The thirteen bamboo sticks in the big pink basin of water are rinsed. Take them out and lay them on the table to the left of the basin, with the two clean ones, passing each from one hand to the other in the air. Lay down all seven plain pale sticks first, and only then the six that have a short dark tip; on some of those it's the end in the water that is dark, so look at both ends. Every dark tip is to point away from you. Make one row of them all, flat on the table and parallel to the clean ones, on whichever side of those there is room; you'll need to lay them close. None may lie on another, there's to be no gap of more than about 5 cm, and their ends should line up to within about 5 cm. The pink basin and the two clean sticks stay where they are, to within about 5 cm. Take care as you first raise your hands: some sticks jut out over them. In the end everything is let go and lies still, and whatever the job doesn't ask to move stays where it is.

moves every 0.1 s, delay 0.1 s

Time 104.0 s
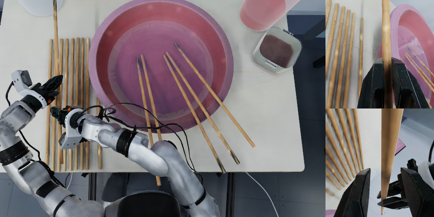C578 R430671283428556540434426486035e504635246 L430670308538545581573432503008e424657234

L506497501
L506497501
R503499499 L506496501
R505497498 L506496501
R512493493 L500503500501501503493
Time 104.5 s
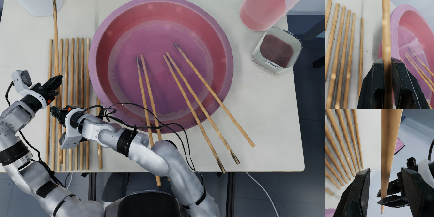C578 R430671283427556540435426485036e504635246 L430670308538545581573432503008e424657234

R516489489 L494509500500500506493
R530483485500497496500 L480521499498497514493
R539482480500493493500 L470529498497495519493
R555495489504488485500 L459541494495495526493
R564514498506484478500 L454546493494496529493
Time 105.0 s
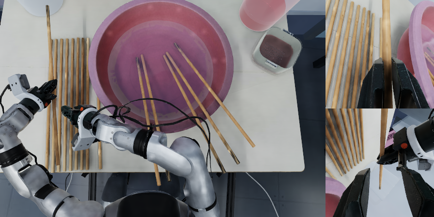C578 R443662282429557541432429481036e516622247 L421679306526554580583445510008e423658231

R571527509508481472500e540495505 L456548491493499532493
R572530513508481470500e534501505 L461548490493502532493
R575528513507482468500 L469542489493504529493
R577523512506483468500 L476533491495506525493
R579518509503486467500 L484524494496506519493
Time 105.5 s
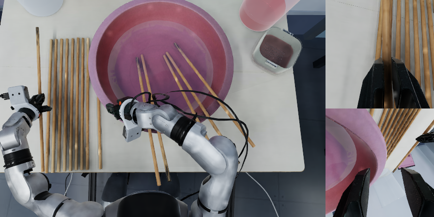C578 R470668287443575533420457458036e532618248 L404698301500568573597484515008e421661227

R580514508501489466500 L488519496497505514493
R581511505499494464500e509500499 L494511498498503508493
R583508504497497464500e507502501 L498506499499502503493
R579503500496500464500 L501502501
R576500498495502462500 L502501501
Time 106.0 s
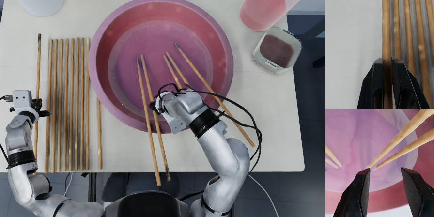C578 R504674291479594528416498446036e538618247 L399704298491570571599503510008e422662226

R568498496495503465486 L502501501
R560495496496504468486 L503499502
R544494497498503476492 L503500502
R532495497499502481500 L503500502
R518496499500501489500 L503500502
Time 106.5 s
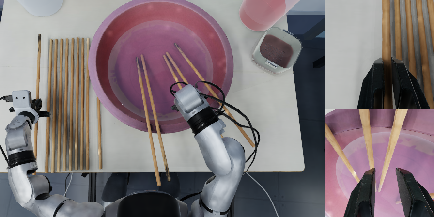C578 R531673290526594522422534448024e535618248 L398705298491570570599503510008e422662227

R509498500500500493500 L503500502
R504499500500499496500 L503500502
R502499500500499497500 L503500502
L503500502
L502499502
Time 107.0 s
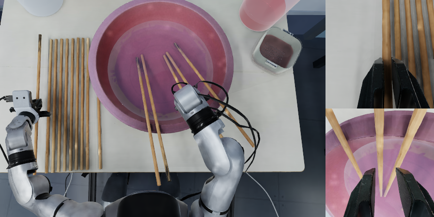C578 R534672290531592522423538448024e535618248 L399705298491570570599503510008e422663227

L502499501
hold
hold
hold
hold
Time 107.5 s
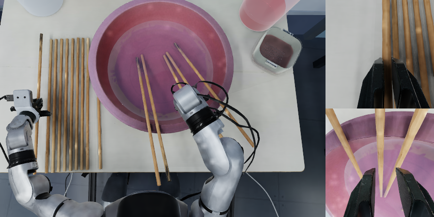C578 R534672290532592522424539448024e535618248 L399705299492570571600503509008e422663227

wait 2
R503505502 L499504500500500501493
R507511504 L499508500
R510520507 L499514500500501502493
R513526508500500499500 L498519499
R512526508 L498520499
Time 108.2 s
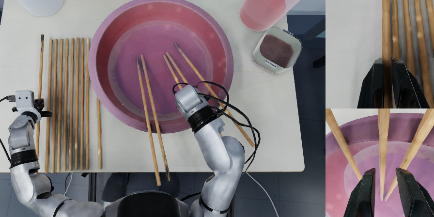C578 R536675291533592522425540448024e536619249 L400707299492570571600503509008e422664227

R511525507 L498519500
R508518506 L499513500
R506513504 L499509500
R503506502500500501477 L500503501501501501514
R502503501500500501477 L500502501500501501512
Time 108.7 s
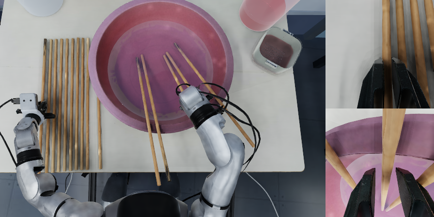C578 R540685294534591522426541447018e538624252 L399714299491570571600504509009e424667228

R501502500500500501489 L501501501500501501509
R500502500500500501493 L501502499
R500502500500501501493 L501502499
R500502499500501501493 L502502500
R500495497 L502493499
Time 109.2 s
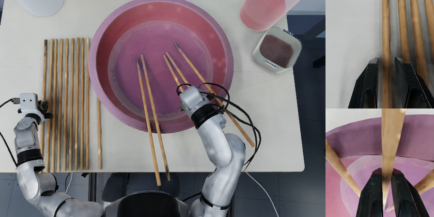C578 R541685294534591523426541447009e539624251 L399713299491570571600505508019e424666228

R500488495499501503493 L501484499
R503473491500501503493 L503462500501504500528
R504463489501501503493 L503446501502507499528
R499454491505497504493 L513440500505519501516
R492452495508494504493 L524445500506528502500
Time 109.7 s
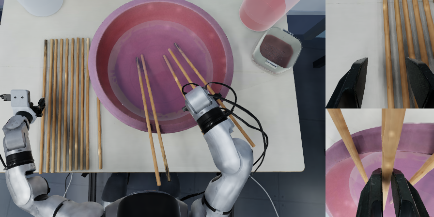C578 R542674291532592525424540449009e540619247 L398699299494568573600507502045e421660225

R477461504509488506493 L531452499508535504500
R463472510508484507493e489486488 L532460497508536506500
R453480512507480507493e484489492 L533464495509536509500
R448483512506477507493 L532464494509535511500
R449489510505476505493 L536466495510535513500
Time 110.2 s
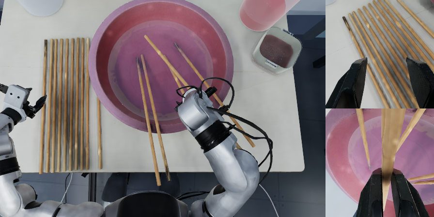C578 R529659293517590540432540439009e538611241 L411680298526560575588516456046e418652222

R446488510506474504493 L539468496510534513500
R444491508505472501493 L545472496511534514500
R444493507505472499493 L548475496512533515500
R446497505505471496493 L551478495513533516500
R447499504505471496493 L552479494514533516500
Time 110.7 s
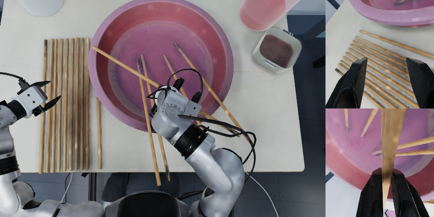C578 R506656295499588548460544419009e530610241 L430666298551557565551541424046e418649223

R454501502505473495493 L550482494513530514500
R460501502504476495493 L546485493513526513500
R472501502503483497493 L535489494510520510500
R478501502503487498493 L526492495508515508500
R489500502502494500493 L513496498504508504500
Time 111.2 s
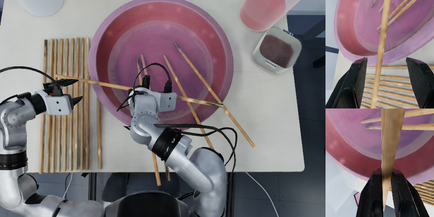C578 R489657295489586550493550414009e523612241 L449659296563557553511561421046e420648227

R494500501500497500493 L506498499502503502500
R499499502
R499499502
R500499503
R501500502
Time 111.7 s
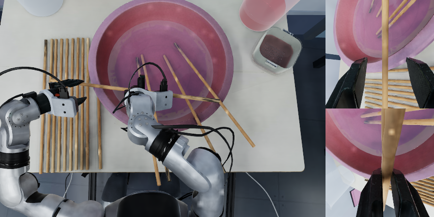C578 R486657295487585551499551414009e521612241 L453658295564558550503564423046e420648228

R501500502
R501500502
R501500502
R501500502
R501500502
R501500502
R501500502
R500499502
hold
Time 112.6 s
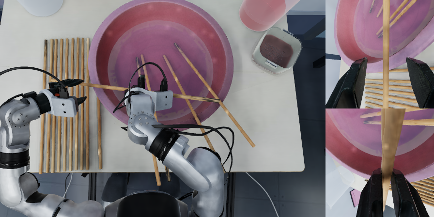C578 R486657295487586550499550414009e521612241 L453658295564558551503564423046e420648228

hold
hold
hold
L504504503
L507507507500501499500
L513513512
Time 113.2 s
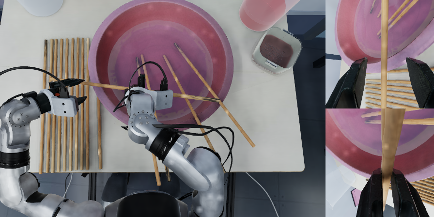C578 R486657295487585551498551414009e521612241 L453658296564557551504564423046e421649229

L516517514
L516519514
Re497496495 L515518512
Re497496494 L511513509
L508509506
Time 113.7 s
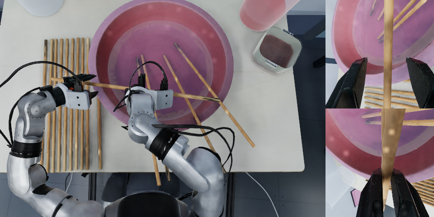C578 R487657296487585551499551414009e521612241 L460664301565557550504564423046e423652234

L504505503500501500460
L502503501500501500460
L501502500500501500468
L502502500500501501489
L502501500500501500493
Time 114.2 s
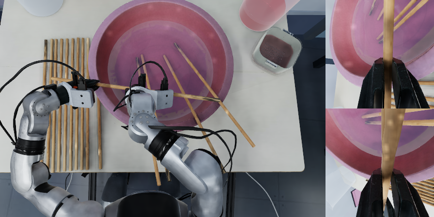C578 R487657296487585551498551414009e520612240 L461665302565557550504564423008e424653235

L502501500500500500493
L501501500500500500493
R499500499500499501529 L501501500
R499500499500499501529
R500501500500500500522 L502502499
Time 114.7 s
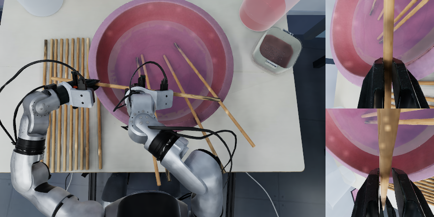C578 R486657295487585551498551414023e520611240 L461665303565556551504564423008e424653235

R502501501500501500505 L502502499
R502500501 L501502499
R502500501
R502500501
R502500501
R502500501
R503492496 L495504499497498500493
R504484491 L490506499494495499493
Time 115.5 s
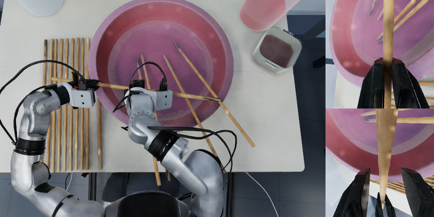C578 R486657295486585550498551414036e520611240 L461665302565556550504564423008e424653235

R512476487499504505500 L478512499488488496493
R520474486497508510500 L470515498485483494493
R529501499496519510500 L462519496481477492493
R532531513496528506500 L458519494480474491493
R534545516496533503500 L456519493480472490493
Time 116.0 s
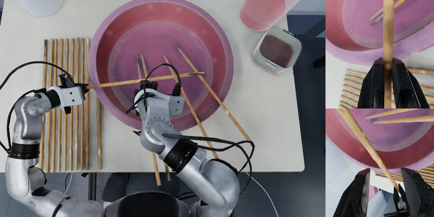C578 R493649293485584553481550415036e527607236 L449673301557563552526547415008e422653231

R536540512497533502500 L456518492481471490493
R538533505497532500500 L458517490483471491493
R540532500496532499500 L458517489483471492493
R544529491493532495500 L460518487485472493493
R545528484491532493500 L462518487485472493493
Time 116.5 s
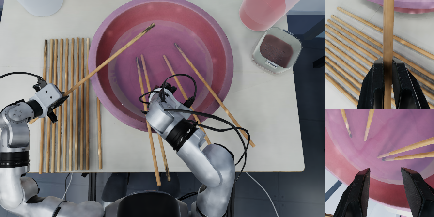C578 R508665297509586551443546432036e528613243 L431682296543572555564519426008e419651226

R544522476488529490500 L463519484486472495493
R542518470486526489500 L464519484486472495493
R534511472487519490500e501505505 L465521482486472497493
R526507477489514492500e503505505 L466521482487472498493
R514504487493508496500 L467522479487473499493
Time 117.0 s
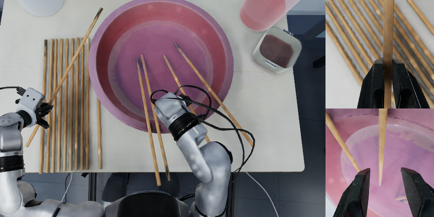C578 R525672289536588530427547450036e527615245 L415691290525581553590501455008e418650223

R507503493496504497500 L467522478487474500493
R504503497 L468522478487475501493
R503503498 L469522477487475502493
R503503498e506503504 L474520479489479502493
R503502498e507504504 L478517481491482502493
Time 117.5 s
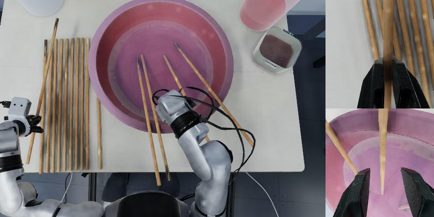C578 R527672287540588525426547452036e527616246 L402700280506590543600497491008e418652223

R501503497 L484512486493487502493
R501502498 L487510488494489502493
R502503498 L491506491496493502493
R502503498 L495503494497497501493
R502503498 L498500497
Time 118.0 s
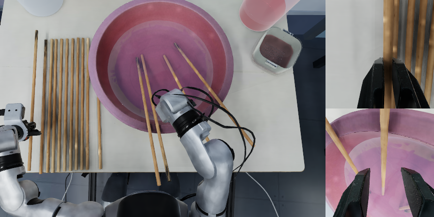C578 R527672287540588525426548452036e528616246 L397705276498593536600499508008e419653224

R502503498 L498501497
R502503498 L497501497e500504499
R502503498 L497501497
R502503498 L497500498
R502503498 L497499497
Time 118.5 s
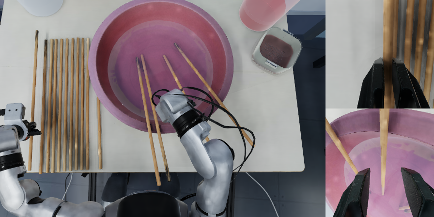C578 R527672287540588525426547452036e528616247 L397705276498593536600499508008e419654225

R502503498 L498501497
R502503498 L498500498
R502503498 L498501498
R502503498 L498501497
R502502498 L498501497
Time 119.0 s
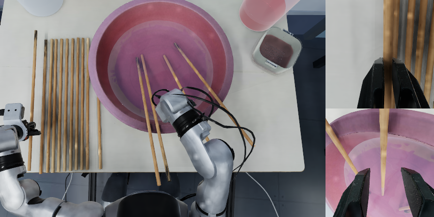C578 R527672287540588525426547452036e528616247 L397705276498593536600499509008e419654224

L498501498
L499500498
L498500498
L498500498
L498500498
L498500498
L498500498
L498500498
L498500498
L498500498
L498500498
L498500498
R503506502 L498504495
R506511503 L498508493500501502493
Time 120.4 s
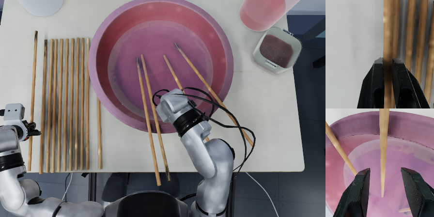C578 R527673286540588524426547452036e529617247 L397705275498594535600499509008e419655224

R510518506 L499513493
R512522508501498499500 L500515497
R512523509 L500515499
R510521509 L501516500
R506515507 L499511500
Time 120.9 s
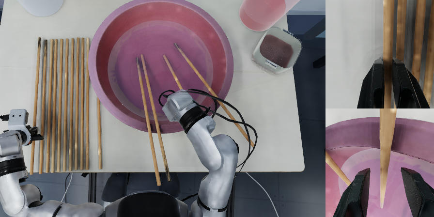C578 R532682288541589522426546451036e533621250 L396712272497594535600500508008e419657221

R504509506e509509504 L499508499
R501503504502499500464e506505503 L498505498500500501514
R500500503502499500464 L499503498499500501512
R498497503502499500478 L499501499500500501509
R497499502501499501493 L500501498
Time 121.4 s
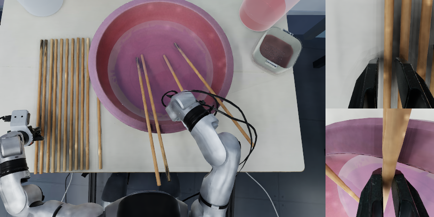C578 R534686289541588523426547451009e536624252 L396714273496593536600501508019e419659221

R498499502501499501493 L501501498
R498498502501499501493
R499492500 L500492499
R499486498501500501493 L500484498
R501473494 L501466499500502499527
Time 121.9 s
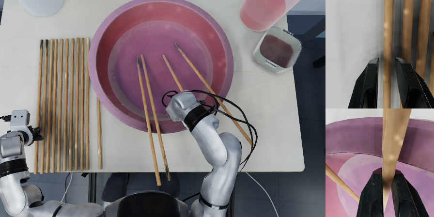C578 R534685289540589524426546451009e537623251 L396713272496593536600502508019e419658221

R501465490502500502493 L503452502501504498527
R502456490504498503493 L514445512505513497516
R501452492506495504493 L525448519508521496500
R489462504509488506493 L532458523510528498500
R477474514511482507493 L535464526511531499500
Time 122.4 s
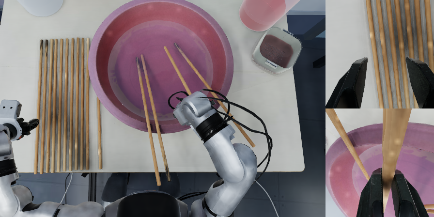C578 R535668286535589530425545453009e540615245 L402691279507589545600497491045e418648221

R466482518511477507493 L536466525511532502500
R460483517510474507493 L534463525511532504500
R456483514509472505493 L535465519511532506500
R455483513510472504493 L535467516511531507500
R454483511510471501493e490497501 L535471509511530508500
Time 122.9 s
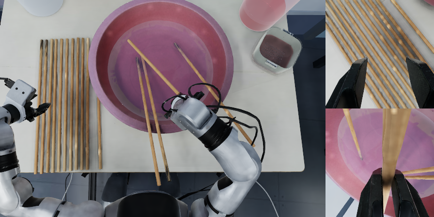C578 R523663291514588546436544436009e544617245 L417674291527580553586505449045e419645226

R453484508509470500493e488493497 L539472507512532508500
R456487507508469496493 L542478502512532509500
R460492505507470494493 L545480499512533509500
R462493503507470492493 L547483495512533509500
R464493501507471492493 L548485493513533509500
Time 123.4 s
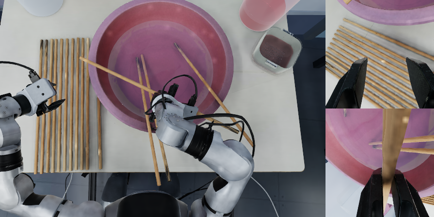C578 R505659293493584554468550419009e539616246 L433663294542575551553525419045e420643228

R470495500506474492493e487489492 L543489492512530508500
R474495500506478493493e488489491 L539490492511528507500
R481498500504483494493 L529492493509521505500
R486500500503487495493 L521494494507515504500e501496500
R491497500503492497493 L511496496504508502500e500495499
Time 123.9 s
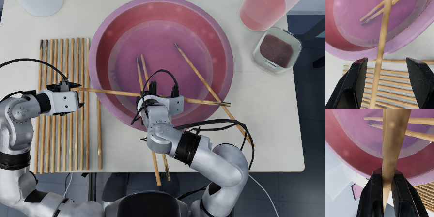C578 R492658292482581555503557418009e535612243 L452658291554573542510544411045e421644230

R494496500503496499493e496495495 L506499498501504500500
R497496501 L503501500
R497498500
R497499500 L502499500
R497498500
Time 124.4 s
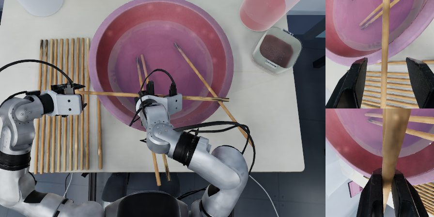C578 R491658292481581556507558419009e534611242 L454657290555573541505546411045e421643229

R497497500 L502499500
R497497500
R497497500
R497497500
R497497500
R497498500
R498498500
R499499500
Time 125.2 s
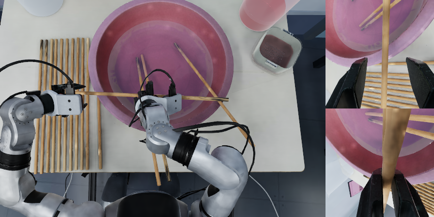C578 R491658292481581556508558419009e534611242 L454657290555573540505546411045e421643230

R499498501
R499498501
R499498501
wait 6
L504504502
L508508504
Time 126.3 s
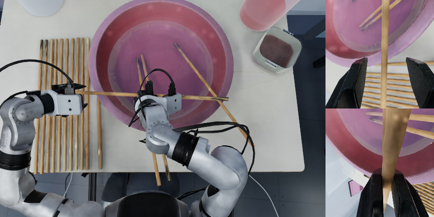C578 R491657292480580556508559419009e533611242 L454657291556573540505546411045e421643230

L513515507501501501500
Re495494493 L515520509
Re494493492 L514522510
R502503500 L513520509
R504505501 L508516506
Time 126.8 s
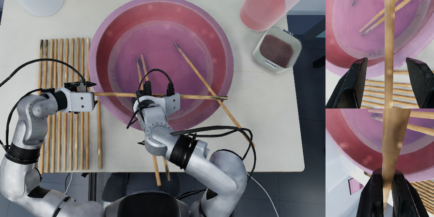C578 R490656292480580557510560420009e532609240 L460663294557571541504547412045e422646233

R502503500 L505512504
R502503500 L501507502500499501460
R502502500e497497496 L500505501499500501460
R502502500e497497496 L499503500500500501469
R503503500 L499503500500500501489
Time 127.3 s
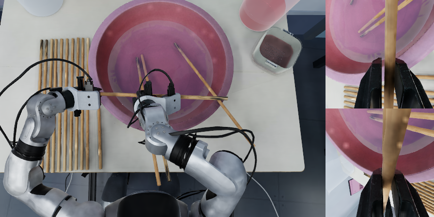C578 R490656292480580557509559420009e532609239 L463666296557572541505546412010e423647234

R502503500 L498502500500500502492
R502503500 L498501500500500501492
R502502500 L498501500500500501492
R502502500498501500529
R502502500498501500529
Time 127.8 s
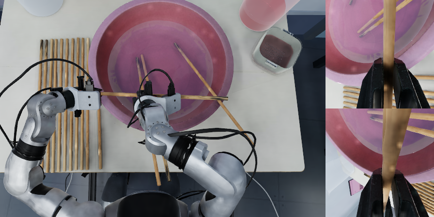C578 R490657292480580557509559420011e531609239 L463666296557572540505546411009e423647234

R502502500499501500522
R503502501500501500505
R503502501
R503502500
R503502500
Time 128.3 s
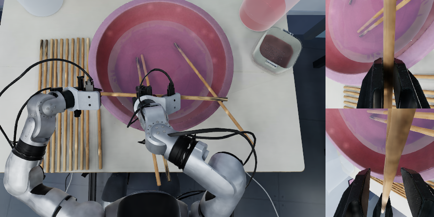C578 R490656292480580557509559420036e531608238 L463666296556572540504546412009e423647234

R504496495
R506488490
R512479480497504501500 L494503500498496500492
R517474472495508503500 L488506500495493499492
R527498483489517503500 L477510499491485497492
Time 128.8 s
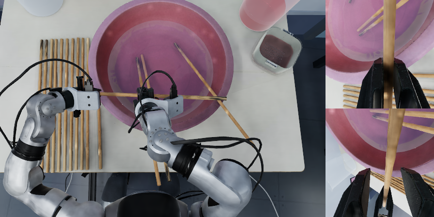C578 R492649288479579558507560421036e533606235 L461667295555573541506545411009e423647234

R535525496483525502500 L471512499489480495492
R543543510482532500500 L462514498486475493492
R548543516485535498500 L459514498486473492492
R552538519489536496500 L457515497486471492492
R557531520493536494500 L456514496487471492492
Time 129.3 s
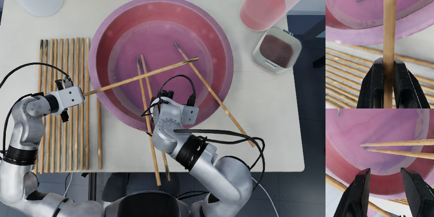C578 R506659290499589546476544414036e533608238 L446674294546578543537527411009e421647229

R563528524496536492500 L457514494488471492492
R568529526497535490500e498530529 L457514493489471493492
R565525524499532490500 L458516491489472494492
R562517522502528489500 L459517490489473495492
R547509515503521490500 L460519488489473496492
